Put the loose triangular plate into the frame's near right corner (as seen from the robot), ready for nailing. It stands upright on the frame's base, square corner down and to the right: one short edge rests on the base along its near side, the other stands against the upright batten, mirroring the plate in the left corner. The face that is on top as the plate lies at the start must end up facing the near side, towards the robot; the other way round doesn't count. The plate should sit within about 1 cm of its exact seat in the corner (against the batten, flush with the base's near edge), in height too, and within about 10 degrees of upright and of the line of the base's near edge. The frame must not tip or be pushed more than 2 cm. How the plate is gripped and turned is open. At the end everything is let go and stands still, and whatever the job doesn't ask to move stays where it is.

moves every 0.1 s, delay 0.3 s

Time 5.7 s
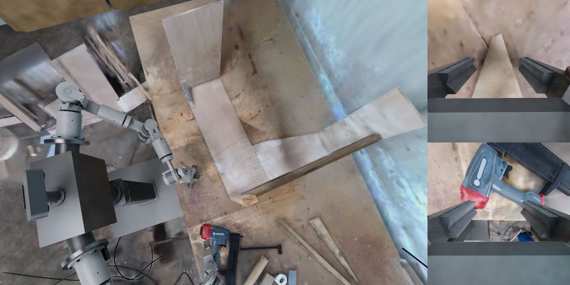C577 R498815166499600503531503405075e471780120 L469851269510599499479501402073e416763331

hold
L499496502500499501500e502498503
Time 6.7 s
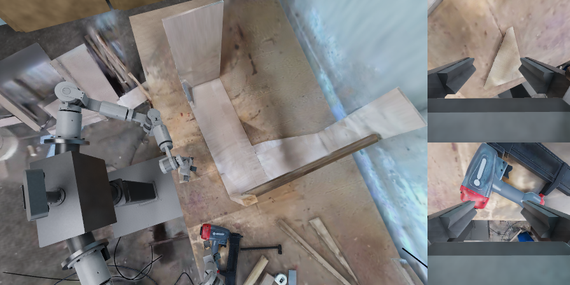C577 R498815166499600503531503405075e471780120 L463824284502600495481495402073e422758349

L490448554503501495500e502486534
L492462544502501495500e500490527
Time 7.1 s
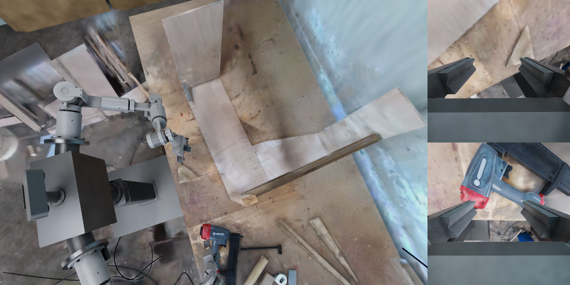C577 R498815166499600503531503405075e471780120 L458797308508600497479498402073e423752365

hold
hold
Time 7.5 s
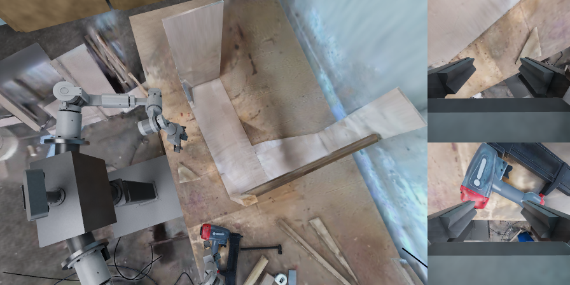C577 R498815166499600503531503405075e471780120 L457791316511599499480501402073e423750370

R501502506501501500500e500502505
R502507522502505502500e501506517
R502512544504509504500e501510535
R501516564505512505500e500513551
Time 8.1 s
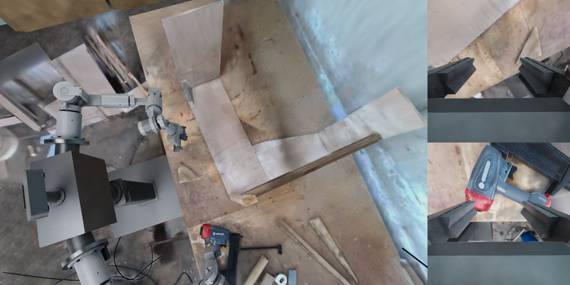C577 R498817175497600507523507403075e471782128 L457791316510599499480501402073e423750370

R483518600500514506500e488504583
R475515601498513504500e482498585
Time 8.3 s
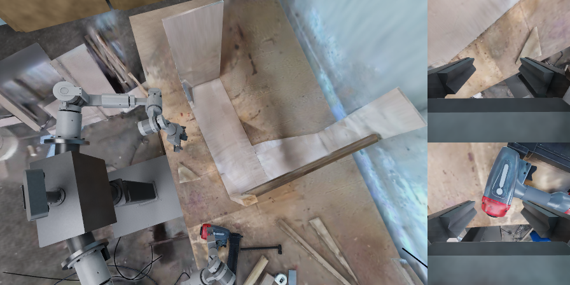C577 R498822192493599510510511401075e470785141 L457791316510599499480501402073e423750370

R468511598497511502500e477492582
R462507591495508499500e472486578
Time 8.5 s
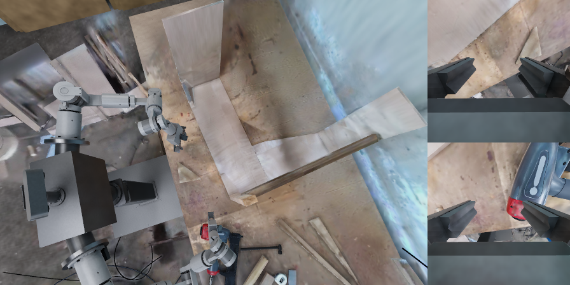C577 R495826213490599511498511401075e468786158 L457791316510599499480501402073e423750370

R461503579494506496500e469483569
R463500567494505495500e469482559
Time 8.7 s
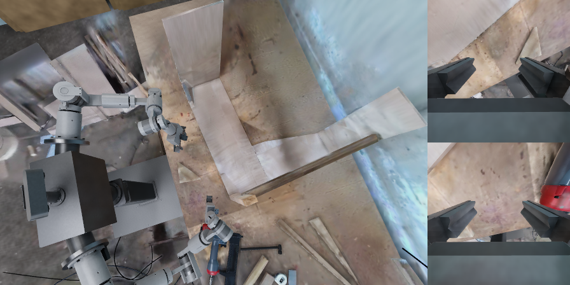C577 R489829234489599510488508401075e463784176 L457791316510599499480501402073e423750370

R466498553496503494500e471483546
R474497536497502494500e477488532
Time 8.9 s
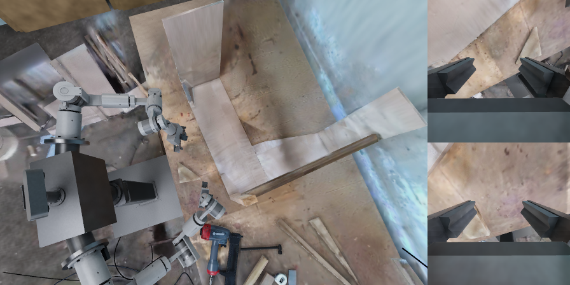C577 R480830251492600505483504402075e457781191 L457791316510599499480501402073e423750370

R484497521498501496500e486492519
R494499508e495496507
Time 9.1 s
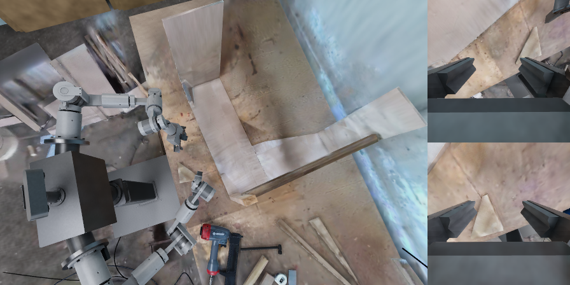C577 R473830263497600502480502402075e451777201 L457791316510599499480501402073e423750370

hold
hold
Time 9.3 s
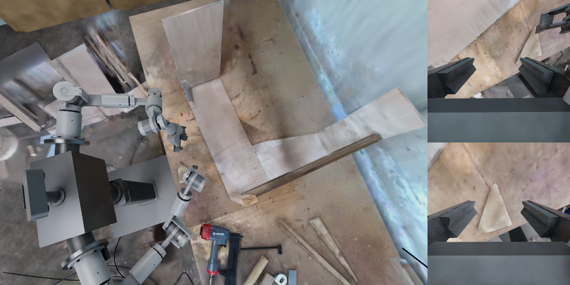C577 R469829268500600500479500402075e447776205 L457791316510599499480501402073e423750370

hold
hold
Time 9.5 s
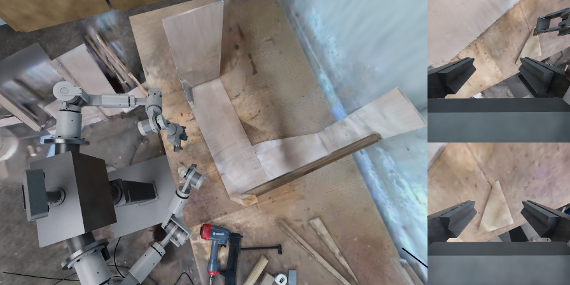C577 R469829268500600500479500402075e447775206 L457791316510599499480501402073e423750370

R501514502e498504497
R503544504e493513492
R503565503e489519489
R500555500e490515490
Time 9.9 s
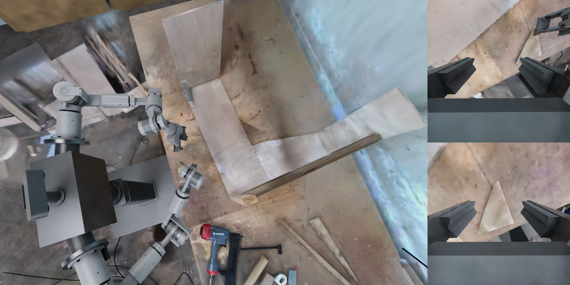C577 R470831269501600500479501402075e446776206 L457791316510599499480501402073e423750370

R499524499e495507495
R499504499
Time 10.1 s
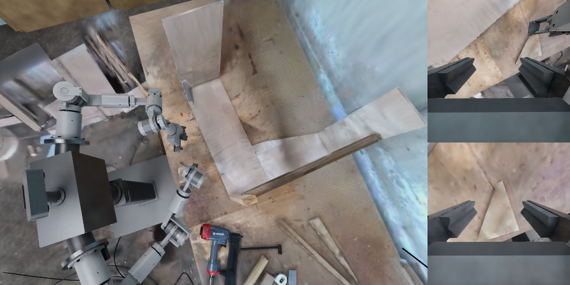C577 R470845270501600500478501402075e445779204 L457791316510599499480501402073e423750370

hold
hold
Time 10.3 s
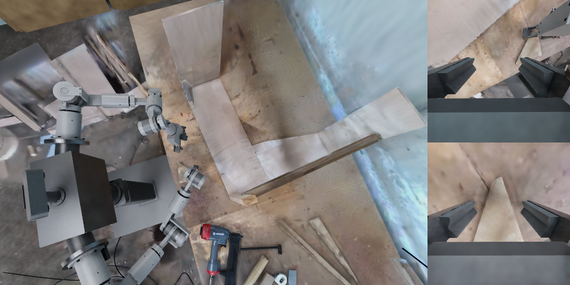C577 R470852269500600499478499402075e443781202 L457791316510599499480501402073e423750370

hold
hold
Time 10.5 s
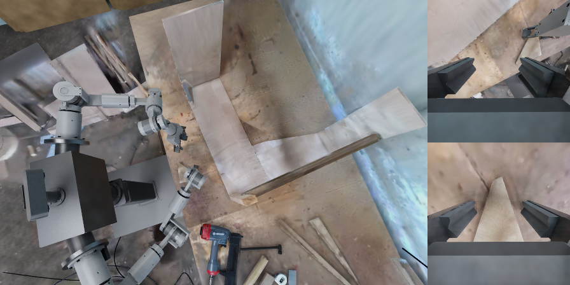C577 R470852269500600500478500402075e443781202 L457791316510599499480501402073e423750370

R500500500500500500460
R500500500500500500460
R500500500500500500460
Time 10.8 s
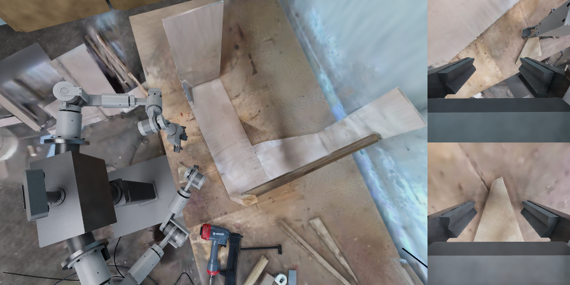C577 R470852269501600500478500402075e443781202 L457791316510599499480501402073e423750370

R500500500500500500460
R500500500500500500460
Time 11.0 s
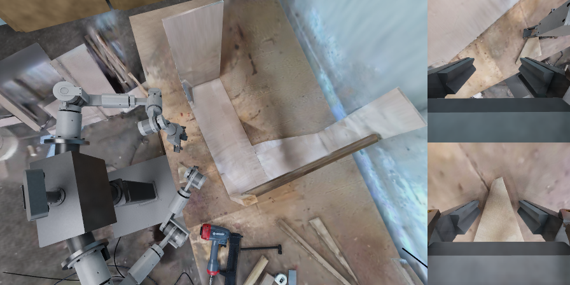C577 R470851269501600500478500402052e443781202 L457791316510599499480501402073e423750370

R500500500500500500460
R500495500
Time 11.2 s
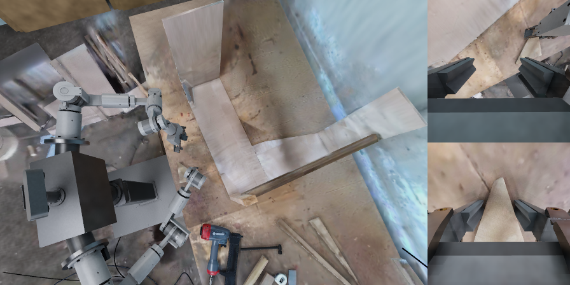C577 R470851269501600500478500402052e443781202 L457791316510599499480501402073e423750370

R501490500
R501488500501500499490
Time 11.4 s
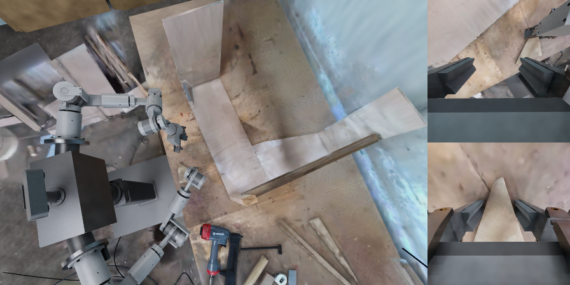C577 R470851269501600500478500402052e443781202 L457791316510599499480501402073e423750370

R502488500501500498490
R504489499501500495490
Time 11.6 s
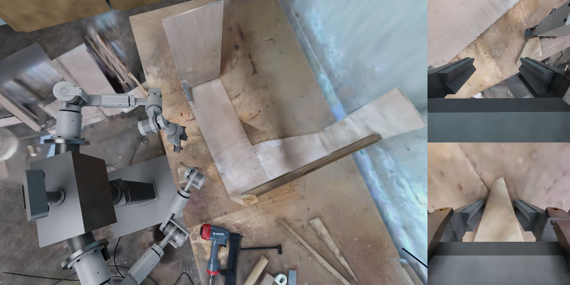C577 R470850269500600499478499402052e443781203 L457791316510599499480501402073e423750370

R506488499502499493490
R507490498503499491490e504509488
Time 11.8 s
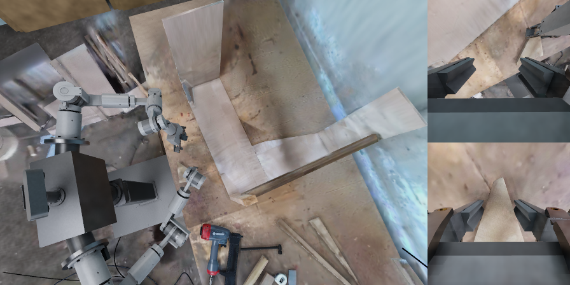C577 R470847270502600501479501402052e443781202 L457791316510599499480501402073e423750370

R509492497503499489490e505510485
R509492497503498489490
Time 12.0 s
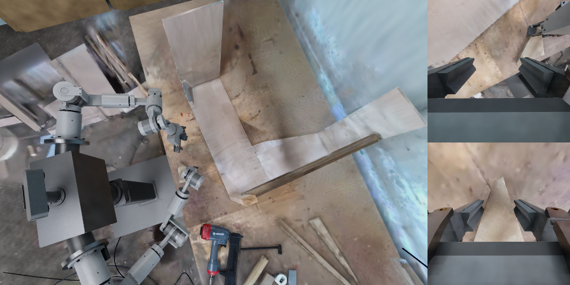C577 R472844270507600503480504402052e444782201 L457791316510599499480501402073e423750370

R509492498503498488490
R510493497503499488490
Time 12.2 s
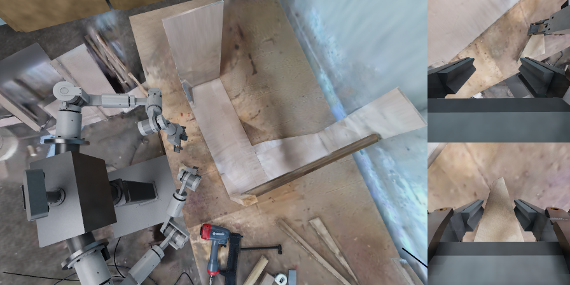C577 R474842269516599505481508402052e444784199 L457791316510599499480501402073e423750370

R510493497504499488490
R510492497504498488490
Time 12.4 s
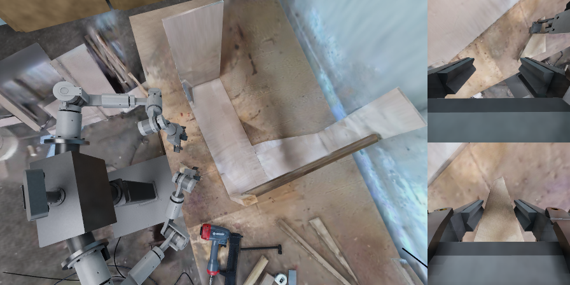C577 R476840269524597508483512402052e444787196 L457791316510599499480501402073e423750370

R509492498503498488490e506507485
R510493498503499488490e508505485
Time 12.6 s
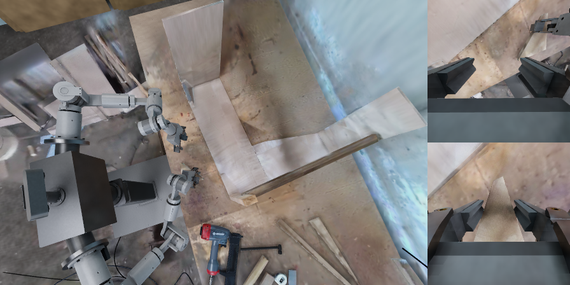C577 R478838268533594511485517402052e443789193 L457791316510599499480501402073e423750370

R510492497504499488490
R510492497504499488490
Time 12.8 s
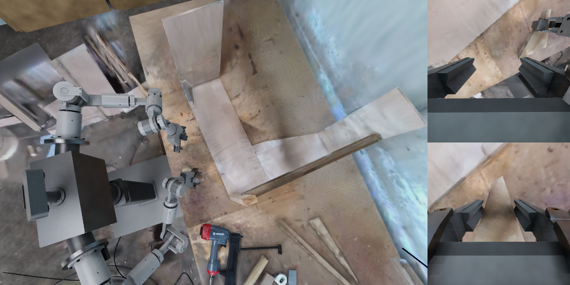C577 R480837268541590513488520403053e443791190 L457791316510599499480501402073e423750370

R509492497503498489490
R510492498503498489490
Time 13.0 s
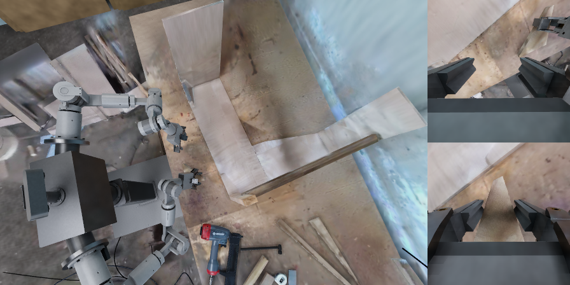C577 R482834268549585517491524403053e444793187 L457791316510599499480501402073e423750370

R510492498504499488490
R510491497504499488490
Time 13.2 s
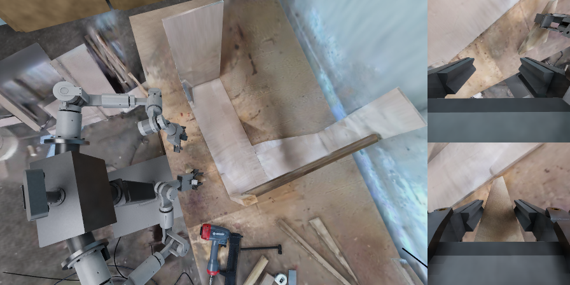C577 R484832267556580520495527404053e444794184 L457791316510599499480501402073e423750370

R510492497503499488490e507503486
R509492498503499488490e507502487
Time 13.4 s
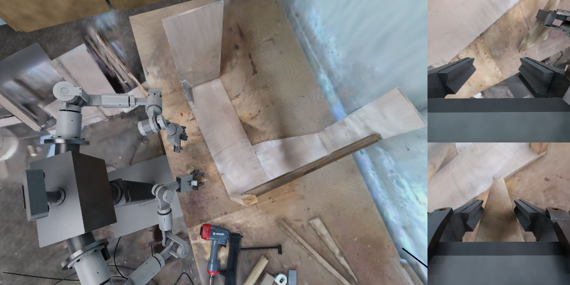C577 R486831267563574523498531405053e444796180 L457791316510599499480501402073e423750370

R510491498503498488490
R510491497504498488490
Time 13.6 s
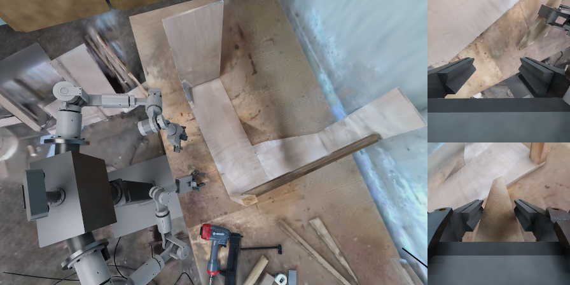C577 R488829266569568525501533406053e445797177 L457791316510599499480501402073e423750370

R509491497504499488490
R509492498503499488490
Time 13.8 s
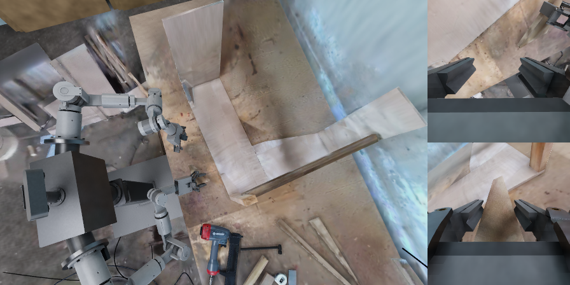C577 R490827266575560528506535407053e446798174 L457791316510599499480501402073e423750370

R509492498503498488490
R509492497503498488490
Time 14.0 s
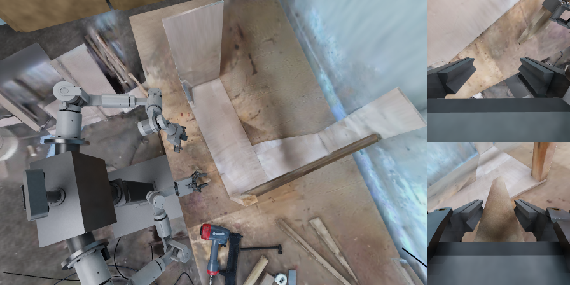C577 R492825265580552530510537408053e447798171 L457791316510599499480501402073e423750370

R510491497504499488490
R510490498504499488490e488509484
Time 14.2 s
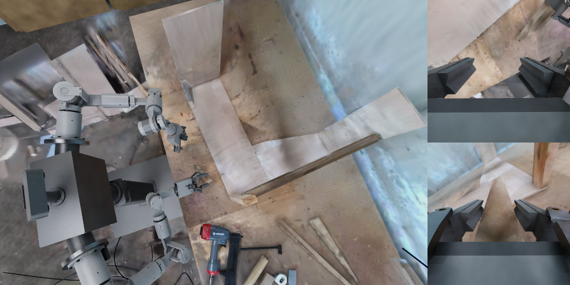C577 R494823265584544532515538409053e447799169 L457791316510599499480501402073e423750370

R509491498503499488490e484511483
R508492497503499488490
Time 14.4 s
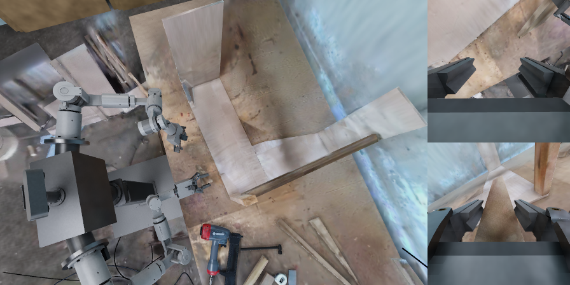C577 R496821265587535535520540411053e446800165 L457791316510599499480501402073e423750370

R509492498503498488490
R509491498503498488490e487508485
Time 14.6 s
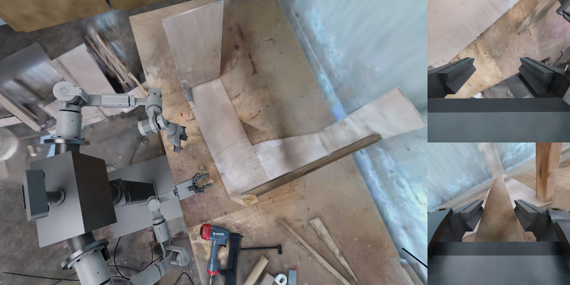C577 R498819264589526536524540412053e444802162 L457791316510599499480501402073e423750370

R509491497503499488490e481510485
R507494497503499490490
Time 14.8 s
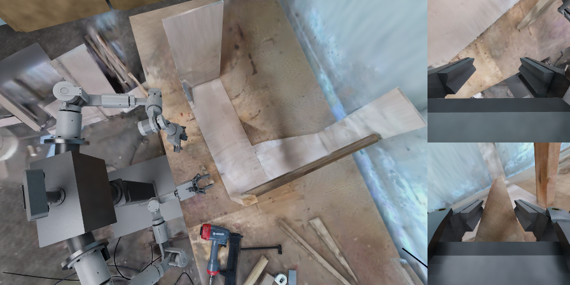C577 R500817264591517538529540413053e442803159 L457791316510599499480501402073e423750370

R506494499502499491490
R503496499501500495490e490504495
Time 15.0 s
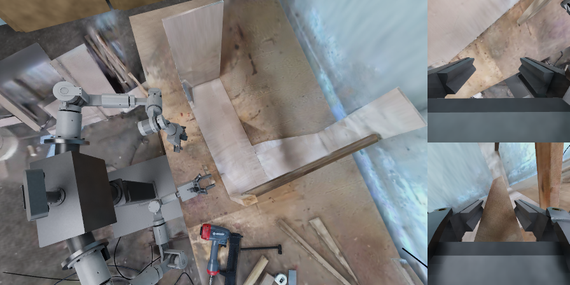C577 R502816263592508539533539414053e441805157 L457791316510599499480501402073e423750370

Re489504496
hold
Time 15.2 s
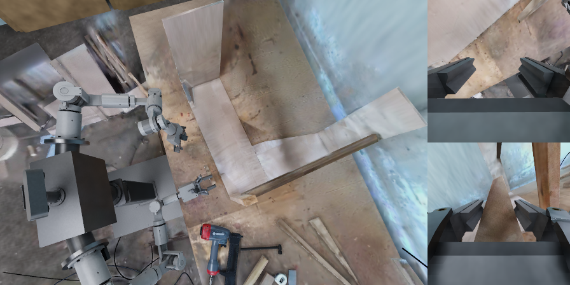C577 R503814263592501540536539415053e439806155 L457791316510599499480501402073e423750370

hold
hold
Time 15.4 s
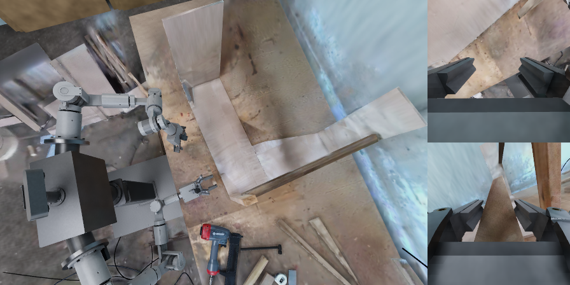C577 R504814262592500539537538415053e438806155 L457791316510599499480501402073e423750370

hold
hold
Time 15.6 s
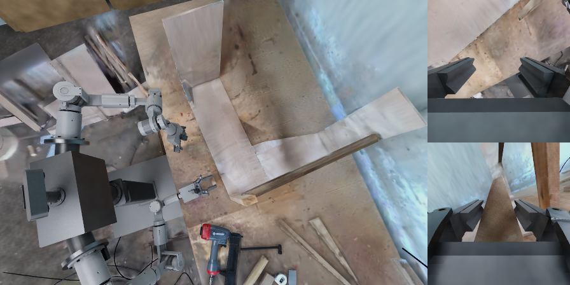C577 R504814263592500540537538415053e437806155 L457791316510599499480501402073e423750370

R522510494e511497491
R564527479e530490478
R574527471500500500490e533488474
R538511483e517493486
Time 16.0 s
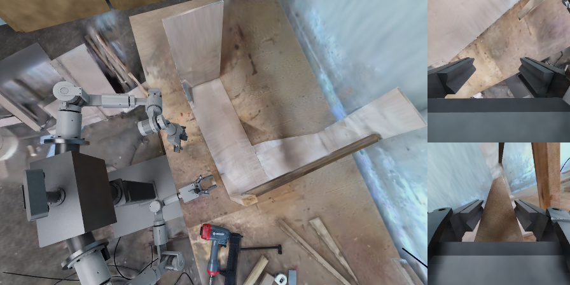C577 R506815263591500541538539416053e440805153 L457791316510599499480501402073e423750370

R507501497
hold
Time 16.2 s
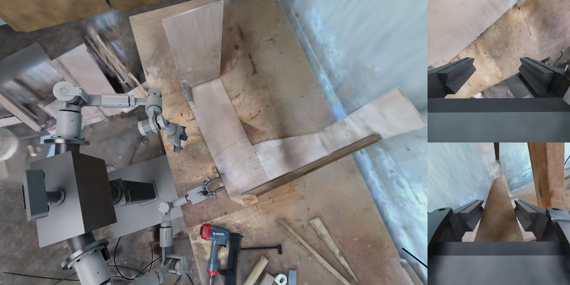C577 R524823255592500540537539415053e445804149 L457791316510599499480501402073e423750370

hold
hold
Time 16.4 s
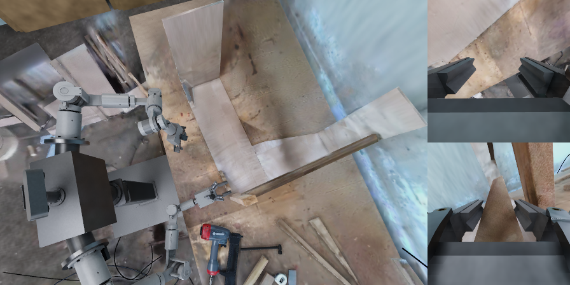C577 R526823254592500540537539415053e447803147 L457791316510599499480501402073e423750370

R500500500500500500521
R500500500500500500521
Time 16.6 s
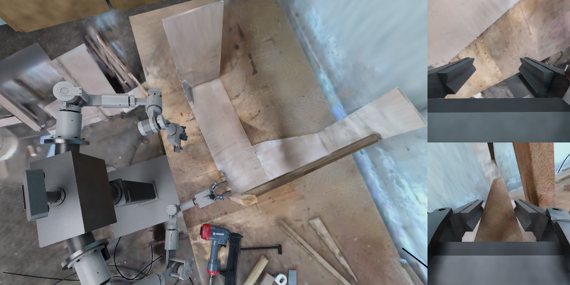C577 R526823254592500540537539415053e447803147 L457791316510599499480501402073e423750370

R500500500500500500520e492504499
R500500500500500500508e491504499
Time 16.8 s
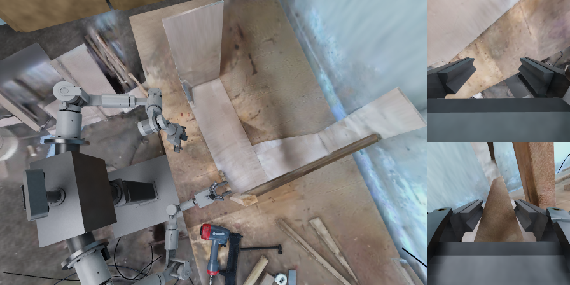C577 R526823254592500540537539415053e447803147 L457791316510599499480501402073e423750370

hold
hold
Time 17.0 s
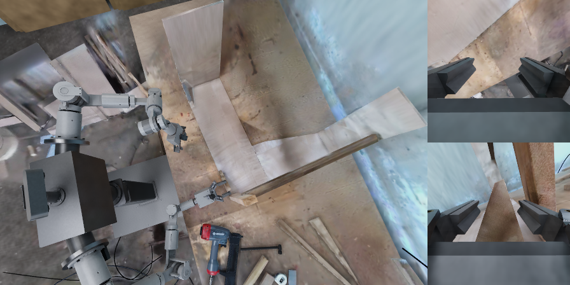C577 R526822255592499540537539416072e446803147 L457791316510599499480501402073e423750370

hold
R481501493e489505491
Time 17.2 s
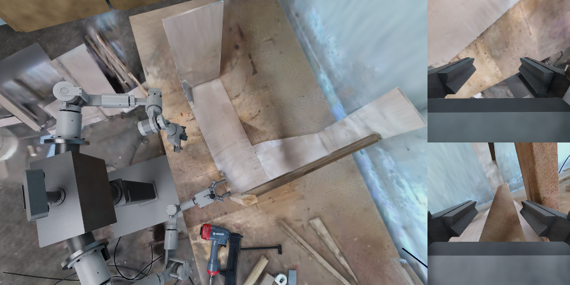C577 R526822255592499540537539416072e446803147 L457791316510599499480501402073e423750370

R445501477e473511477
R440501473e470511474
